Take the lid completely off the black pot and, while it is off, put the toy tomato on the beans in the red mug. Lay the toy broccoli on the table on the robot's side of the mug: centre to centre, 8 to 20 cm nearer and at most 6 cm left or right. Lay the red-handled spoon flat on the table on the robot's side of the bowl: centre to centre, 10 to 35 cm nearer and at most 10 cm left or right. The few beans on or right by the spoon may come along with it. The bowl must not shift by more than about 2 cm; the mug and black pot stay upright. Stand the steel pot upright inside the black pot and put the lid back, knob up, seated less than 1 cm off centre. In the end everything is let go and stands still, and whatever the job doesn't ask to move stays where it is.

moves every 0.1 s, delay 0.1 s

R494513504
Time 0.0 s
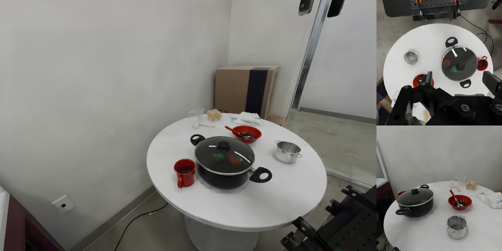C527 R571489343497600497406496467084e616431233

R487525507
R481537511
R476543513
R474545513500500500500
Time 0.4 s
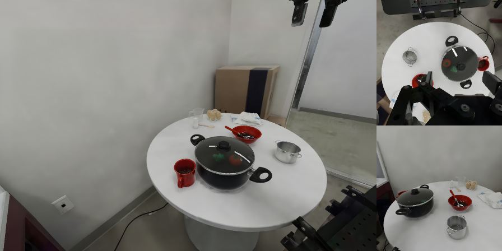C527 R569495345498600497406497467084e615431235

R480532509
R480531509
R478532510
R476537511501501501500
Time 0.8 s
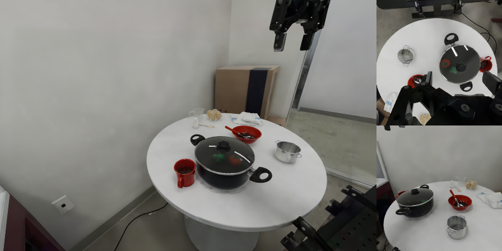C527 R564507348499600497406498466084e613429240

R480529508
R479532509
R478533510
R475538512501501501500
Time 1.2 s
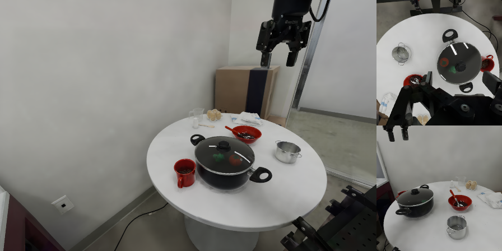C527 R559517351499600497406498465084e610428245

R480530509
R479532509
R478533510
R476537512501501500500
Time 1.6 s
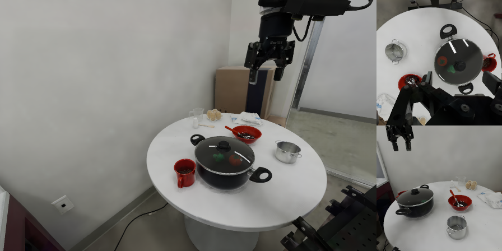C527 R554527354499600498406498465084e607427252

R480530509
R479532509
R479534511
R477538513
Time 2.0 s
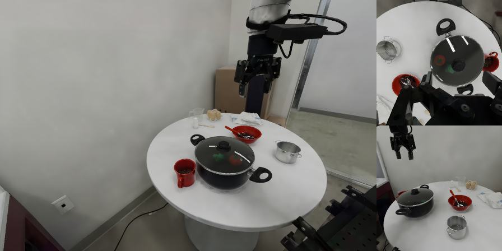C527 R548536356499600498406499465084e603427259

R482530511
R481532512
R479533514
R476536516502501499500
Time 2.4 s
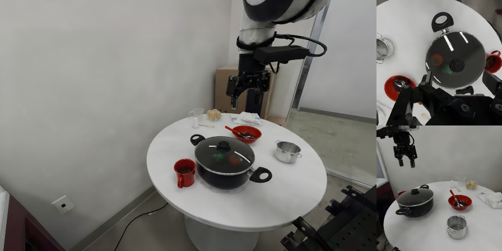C527 R543547358499600498406498465084e599428267

R480528514
R480530515
R480530516
R480529516
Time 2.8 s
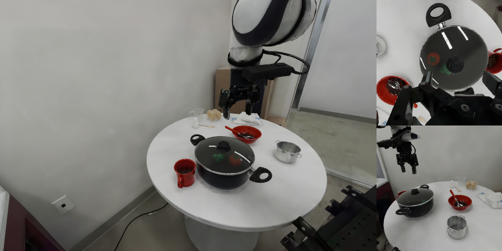C527 R539555360499600499406499465084e595430274

R481528515
R485519512
R487515511
R488512511
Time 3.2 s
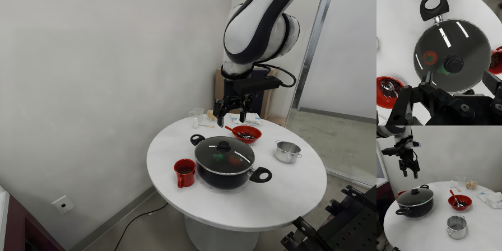C527 R535565363499600498406499465084e591433282

R489510510
R489510509
R490509509
R490509508
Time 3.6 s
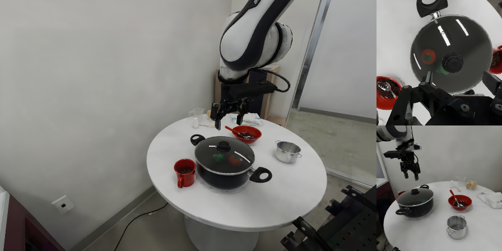C527 R533568364499600499406499465084e589435286

R491508508502500499500
R491508508
R492506507
R493503506
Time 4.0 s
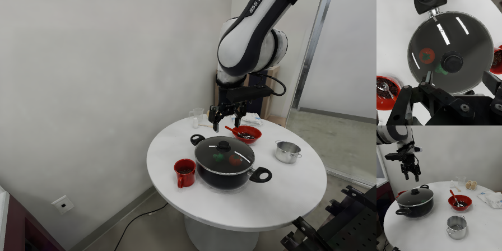C527 R531571365500600499406499465084e588436288

R495501506
R496499505
R496499505
R497499504
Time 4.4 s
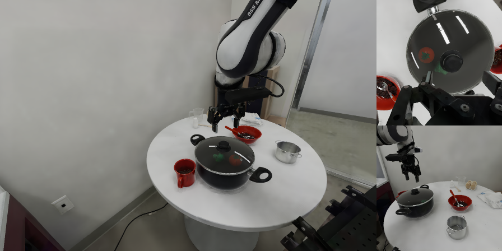C527 R531571366500600499406499465084e587436289

R498500503
hold
hold
hold
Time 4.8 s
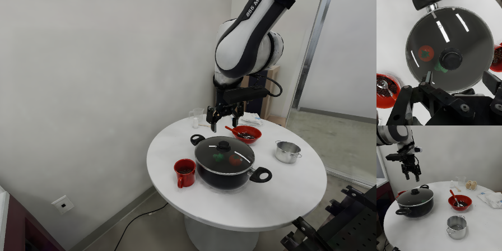C527 R530571367500600500406500465084e586437289

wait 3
R501509499
R501519499
R501528499
R502532498
R502531497
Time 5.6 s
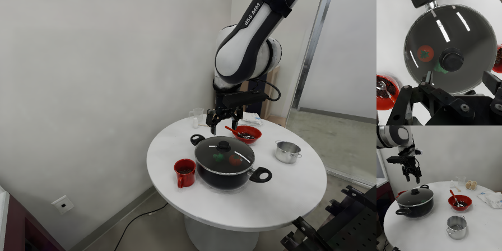C527 R530574367500600501406500465084e586438291

R502525497
R501519497
R501514497
R501511498
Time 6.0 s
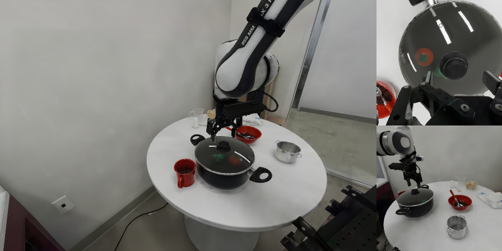C527 R530583367500600500406500465084e583441296

R502510498
R502510498
R502510498
R501508498
